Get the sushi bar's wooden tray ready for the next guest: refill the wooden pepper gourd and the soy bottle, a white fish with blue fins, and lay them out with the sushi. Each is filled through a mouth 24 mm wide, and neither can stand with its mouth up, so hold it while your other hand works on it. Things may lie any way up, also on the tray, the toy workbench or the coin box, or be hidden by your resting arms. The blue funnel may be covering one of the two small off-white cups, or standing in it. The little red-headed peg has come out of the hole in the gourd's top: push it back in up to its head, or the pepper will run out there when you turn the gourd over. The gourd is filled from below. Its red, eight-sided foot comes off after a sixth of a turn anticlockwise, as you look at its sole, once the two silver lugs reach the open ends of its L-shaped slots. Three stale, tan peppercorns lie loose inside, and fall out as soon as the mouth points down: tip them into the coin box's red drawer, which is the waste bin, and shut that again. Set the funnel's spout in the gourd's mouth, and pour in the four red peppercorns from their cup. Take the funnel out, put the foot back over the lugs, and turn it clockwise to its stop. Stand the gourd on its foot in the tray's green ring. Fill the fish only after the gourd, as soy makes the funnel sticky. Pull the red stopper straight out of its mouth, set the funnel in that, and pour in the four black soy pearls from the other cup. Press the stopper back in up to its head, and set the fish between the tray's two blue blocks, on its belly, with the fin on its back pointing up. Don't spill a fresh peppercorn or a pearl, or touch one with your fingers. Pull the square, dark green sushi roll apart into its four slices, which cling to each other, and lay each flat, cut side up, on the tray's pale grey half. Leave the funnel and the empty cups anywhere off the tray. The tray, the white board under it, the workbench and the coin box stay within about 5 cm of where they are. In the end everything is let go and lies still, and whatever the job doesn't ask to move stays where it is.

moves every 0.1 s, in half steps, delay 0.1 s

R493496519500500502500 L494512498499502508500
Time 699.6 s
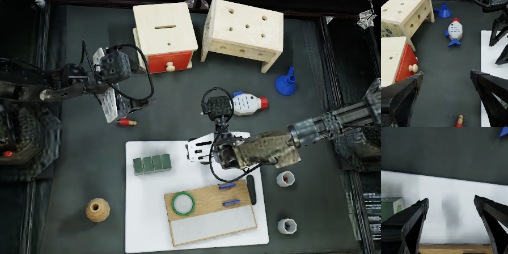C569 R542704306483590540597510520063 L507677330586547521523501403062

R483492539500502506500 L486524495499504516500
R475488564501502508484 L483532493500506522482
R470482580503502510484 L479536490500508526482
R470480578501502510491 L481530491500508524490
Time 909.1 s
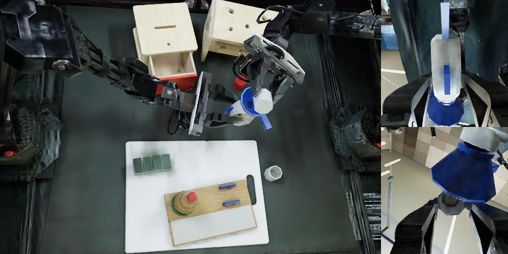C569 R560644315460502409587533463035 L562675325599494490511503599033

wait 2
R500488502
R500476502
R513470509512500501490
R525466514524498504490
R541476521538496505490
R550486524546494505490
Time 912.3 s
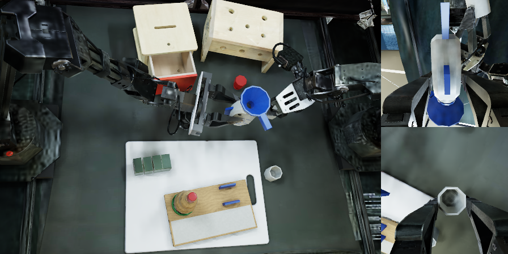C569 R587697331469594515584520550035 L562675325599494490511503599033

R487552519546486501490
R485546513540484501490
R487536507530486500490
R488530503518488501490
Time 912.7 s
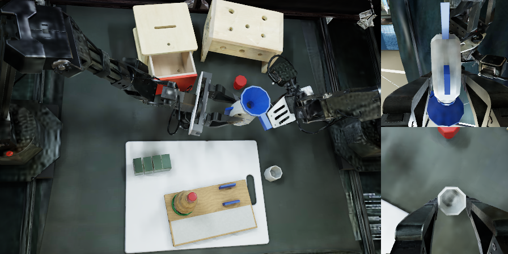C569 R586706335468587537583507556035 L562675325599494490511503599033

R490526499510490501490
R492522497506492502490
R494520496504494500490
R494518494502494500490
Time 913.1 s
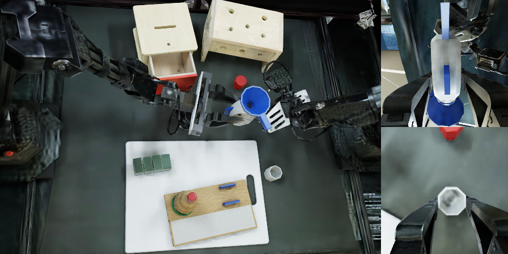C569 R586711336467585541582504558035 L562675325599494490511503599033

R494514494502494500490
R494516494502494500490
R494516494502494502490
R494512494502494502490
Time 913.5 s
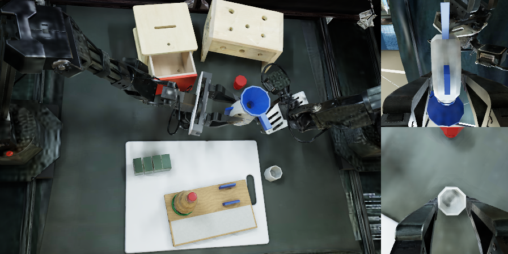C569 R585713336467585541581504558035 L562675325599494490511503599033

R496508494502494500490
R497508492
R500508494
R499508492
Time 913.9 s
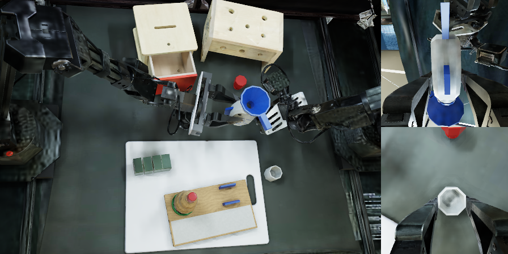C569 R585713336466584541581504559035 L562675325599494490511503599033

R499508492
R499508492
R499508492
R499508492
R499508492
R499508492
R499508492
R498506494
R499508492
R498506494500496500518
R499508492500496500518
R499506492500496500513
R498502496
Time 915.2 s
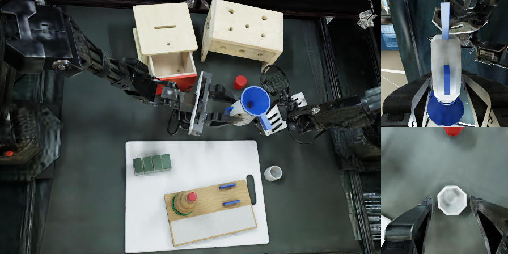C569 R585714335466585541581504559051 L562675325599494490511503599033

hold
hold
hold
R507482490
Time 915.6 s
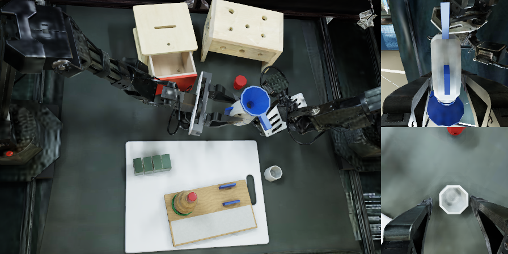C569 R585714335466585541580504560052 L562675325599494490511503599033

R511460483
R516444477
R516440475
R511434481506500504489
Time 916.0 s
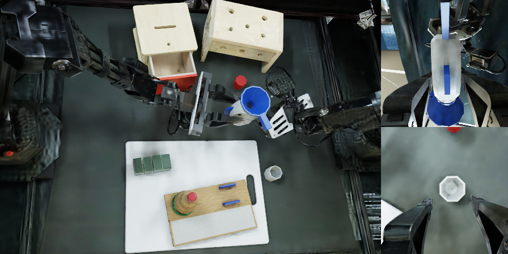C569 R587709332466585541580503560052 L562675325599494490511503599033

R505430486514500507489
R503402486523500516493
R501376484528502522500
R500360474528502528500
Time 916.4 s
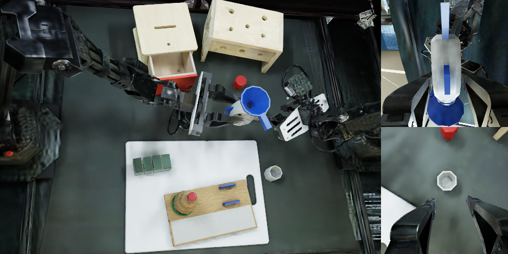C569 R590696330463579549580500560042 L562675325599494490511503599033

R502358470526502530500
R503362462522502532500
R501364456518500533500
R494372441514500533500
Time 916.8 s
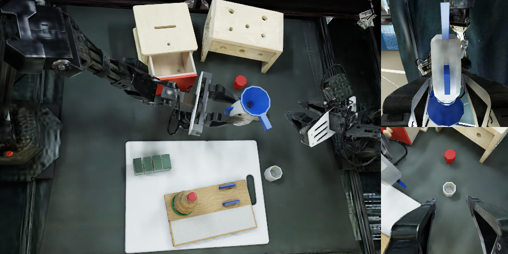C569 R592674324451563560580504560042 L562675325599494490511503599033

R489376431512500531500
R475408428512502523500
R463438431513506515500
R455456436513510509500
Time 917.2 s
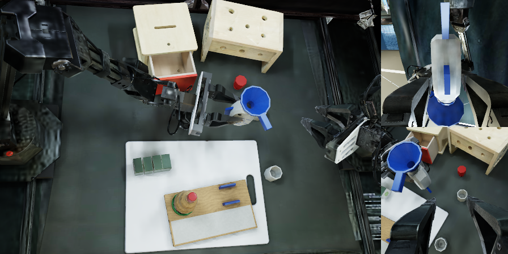C569 R590657312443550565579512560042 L562675325599494490511503599033

R446476452516514505500
R443492464516516503500
R444502474514516503500
R451500484510516503500
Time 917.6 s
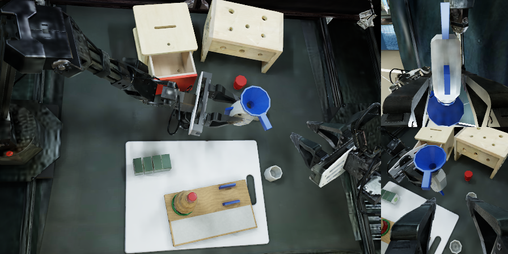C569 R581656303447542573583507556042 L562675325599494490511503599033

R463498491508512503500
R468498496506512504500
R474498500504510504500
R476496502504510504500
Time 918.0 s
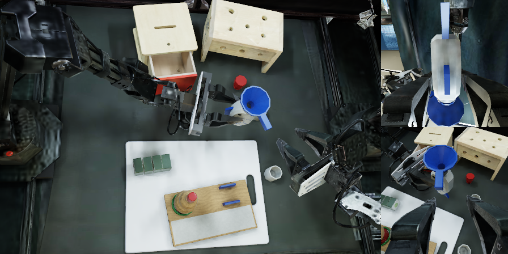C569 R575658300451538579586504551042 L562675325599494490511503599033

R478496502504510504500
R478496502502508504500
R480496502502508504500
R480494504502508504500
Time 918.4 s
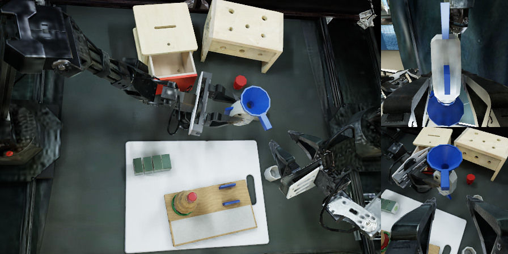C569 R572659300454536581588503548042 L562675325599494490511503599033

R486492503502506504500
R490490505500504504500
R494488506
R494488506
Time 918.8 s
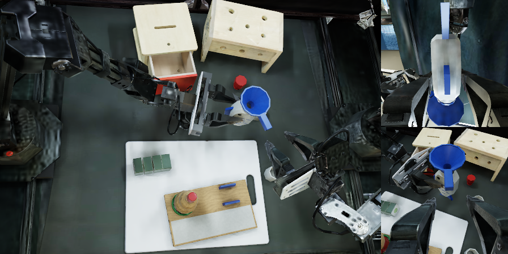C569 R571660300456535583589502546042 L562675325599494490511503599033

R494488506
R494488506
R496492504
R498494502
R498496500
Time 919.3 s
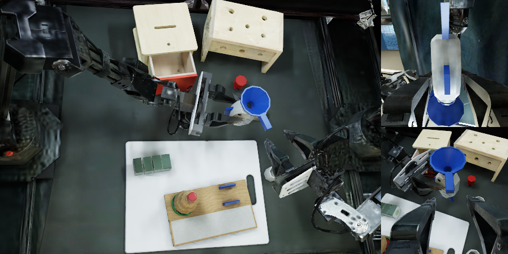C569 R570659300456535583589504545042 L562675325599494490511503599033

hold
hold
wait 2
R493506519
R485514539502498498500
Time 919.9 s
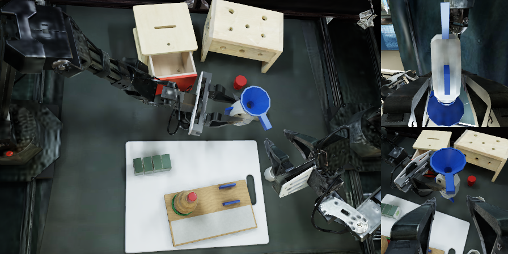C569 R570659301456535583589504545042 L562675325599494490511503599033

R483516543
R487514539
R492510527
R496508522
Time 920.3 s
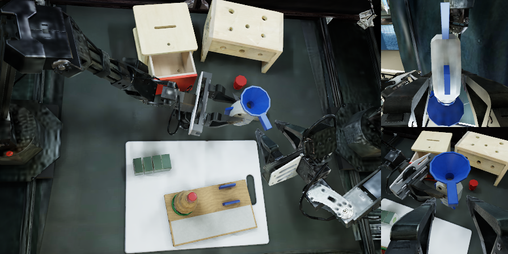C569 R566662307457534583589503545042 L562675325599494490511503599033

R501502514
R501500508
R504498504
R506498502
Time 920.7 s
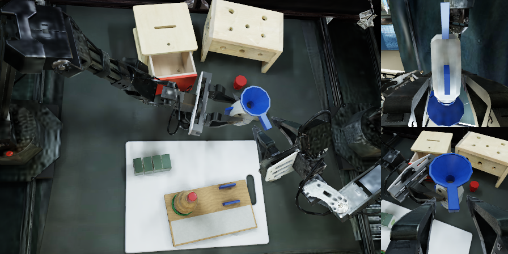C569 R566662309456534583589503546042 L562675325599494490511503599033

R504500502
R506498502
R504500500500498500465
R502500500498498500465
R500500500500498500479
R502502500500500500493
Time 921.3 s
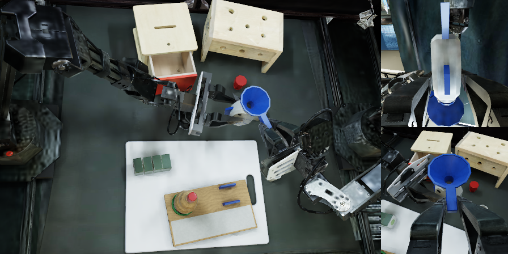C569 R566662309456535583589503546014 L562675325599494490511503599033

R500500500500500500493
R500500500500500500493
R500494500
R500486498
R500474498
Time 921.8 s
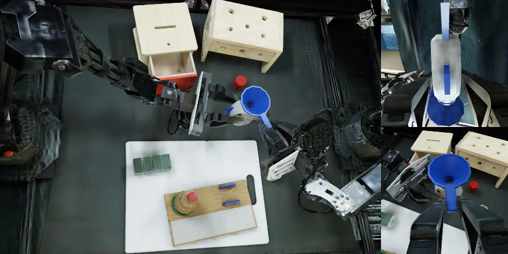C569 R566662309456535583589503546014 L562675325599494490510503599033

R500462498
R500456496
R500454498
R500464496
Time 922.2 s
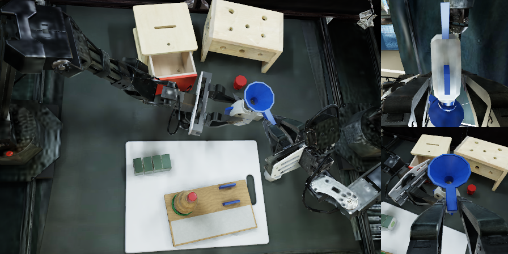C569 R567657309456534583589502546014 L562675325599494490510503599033

R498468494
R513480511496506502490
R528488526494512502490
R539514537492518499490
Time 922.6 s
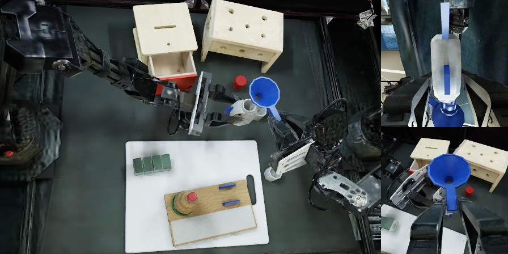C569 R568653310458535583590503544014 L562675325599494490510503599033

R545540546492524497490
R545550544492522497490
R539562535492520497490
R532570527494516498490
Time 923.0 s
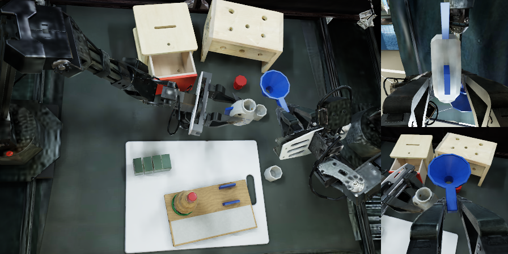C569 R575659317468540586594504533014 L562675325599494490511503599033

R528578522494516498490
R525584518496514496490
R521590514496512496490
R521592512498512496490
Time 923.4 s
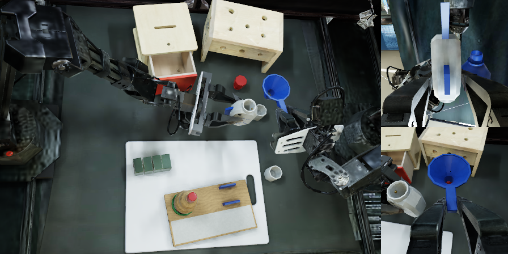C569 R580671320475543587597506525014 L562675325599494490511503599033

R519592511498512496490
R521592510498512494490
R521590510498510494490
R515562507500508494490
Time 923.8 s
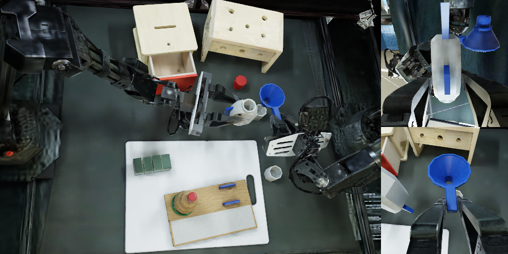C569 R583685321481545587598506519014 L562675325599494490511503599033

R514554505500506494490
R515554507500508496490
R515550507500506496490
R512532507500504496490
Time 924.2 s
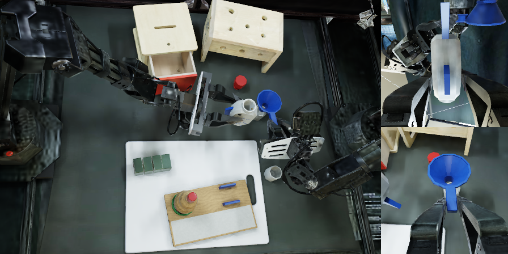C569 R585694322484546587599505516014 L562675325599494490511503599033

R508520505
R508512503
R508512505
R506520504
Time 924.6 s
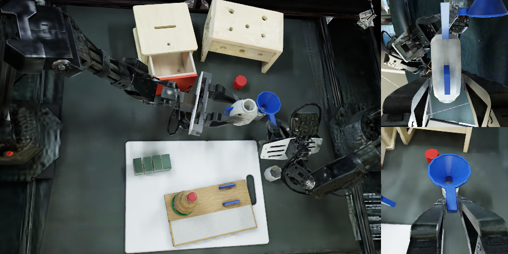C569 R585696322484547587599505516014 L562675325599494490511503599033

R506530504
R506524502
R504522502
R504522502
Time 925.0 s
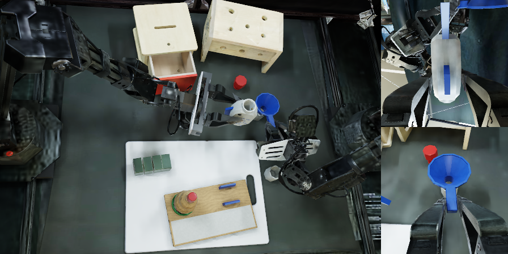C569 R585699322485547587599504515014 L562675325599494490511503599033

R504524502
R504522502
R504526502
R504524502
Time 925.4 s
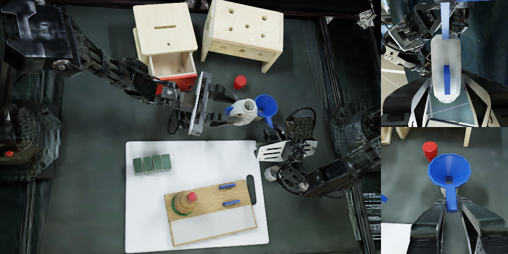C569 R585702322485547587599504515014 L562675325599494490511503599033

R504518502
R506512502
R504508502
R504506502
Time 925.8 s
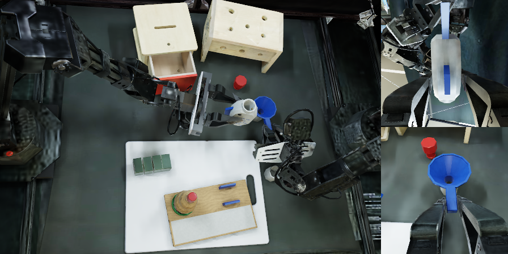C569 R585704322485547587599504515014 L562675325599494490511503599033

R504506502
R504506504
R504504502
R504504502
R504504502
R504504502
R502504500
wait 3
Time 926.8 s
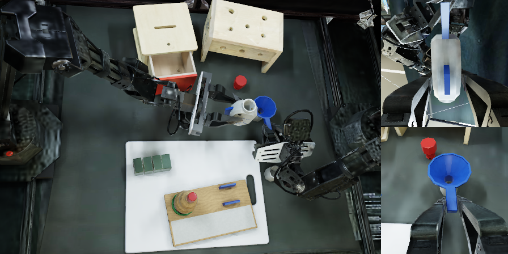C569 R585704322485546588599503515014 L562675325599494490511503599033

hold
R502502500500502500528 L472486500
R502500500500502500528 L446472496
R498496502500500500520 L442464496
R496494500 L438460497
R496494500 L430464495
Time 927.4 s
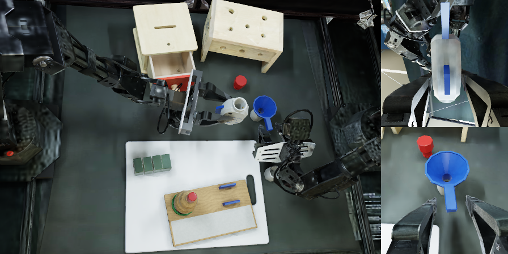C569 R586705323487547587599503513040 L555671324599495490510503599033

R494494498 L436466495
R494494498 L436468495
R496496498 L430468495
R498496498 L438472495
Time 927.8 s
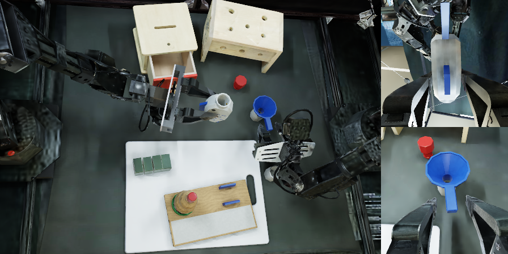C569 R586705323487546588599503514040 L543665323599494490511503599033

R502486480 L464484497
R503474462 L486498501
R504470444 L494504500
R505468438 L498506502
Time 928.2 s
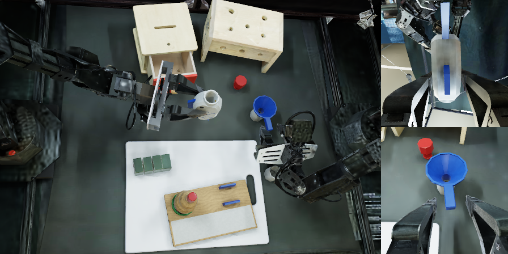C569 R587703320488546588599502513040 L538662323599493489511502599033

R494472471492504503500 L498504502
R483476507484508503500 L498504502
R473474542476512502517 L498504502
R465470560468516504517
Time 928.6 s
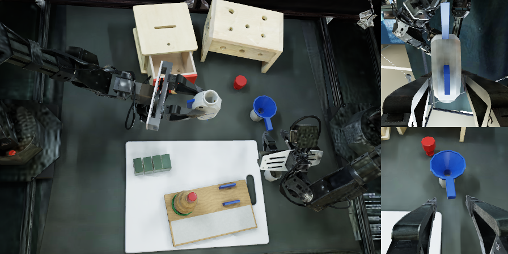C569 R586698316489550586599503512043 L537662323599494490511503599033

R470474554471516506509
R470478554471516506500
R467482560469514506500
R470484554473514506500
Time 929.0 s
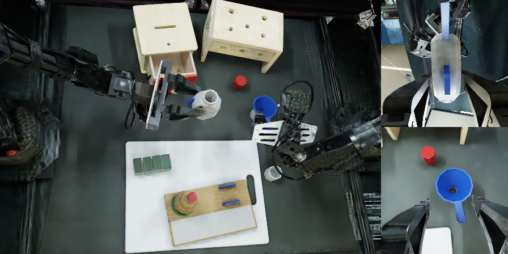C569 R581693327496564577600504502056 L537662323599494490510503599033

R467494560471516506500
R463504561469514506500
R468508554473514506500
R468514550475514506500
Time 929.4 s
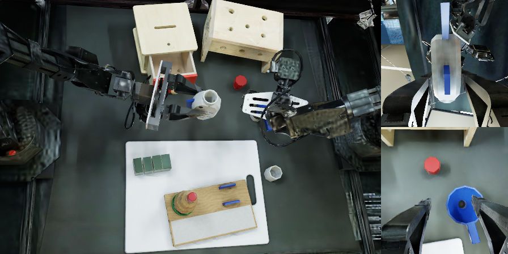C569 R577693338502576565600504492056 L537662323599494490510503599033

R469522536477512506500
R469526534480510504500
R476526530484508503500
R476520520488506503500
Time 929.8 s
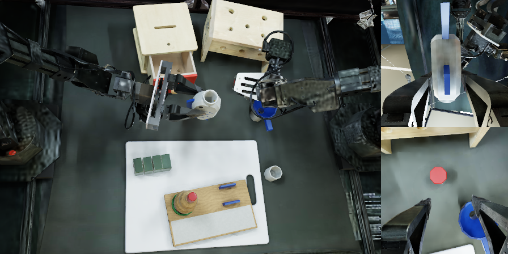C569 R573695345505583555599504485056 L537662323599494490510503599033

R479516516490506503500
R481516513490504503500
R483514515492504501500
R483514513492504503500
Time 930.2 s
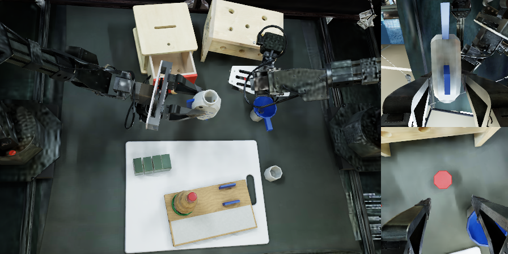C569 R571697348506586550598503482056 L537662323599494490510503599033

R483514511494504504500
R481512511494504504500
R483510509494502502500
R488506505
